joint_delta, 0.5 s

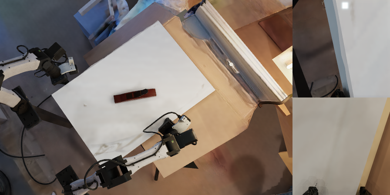R joints -10 138 111 -48 -35 -17, 529 -228 25, 32 52 -79, 28 -85 -45, 31. L joints 13 90 42 -43 25 22, 236 210 7, 8 -42 -90, -18 -90 40, 0. Camera 368 -275 1406, 10 14 -98, 82 -57 0

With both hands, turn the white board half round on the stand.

R522522526452457486501 L458469444530604567500
